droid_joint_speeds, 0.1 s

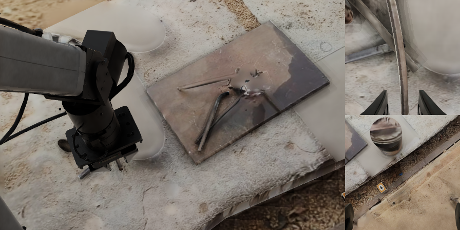R joints -14 78 97 -84 -5 -12, 274 -275 395, 44 -1 -90, -2 -100 1, 98. L joints -1 104 43 -32 -1 -36, 244 221 47, -5 1 -100, 57 -82 -4, 30. Camera -1 -3 701, 45 19 -87, 17 -98 -13

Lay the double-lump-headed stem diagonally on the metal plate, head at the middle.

[0.00, 0.00, 0.00, 0.00, 0.00, 0.00, 0.00, 0.00, 0.12, 0.03, 0.05, 0.00, 0.01, 0.69]
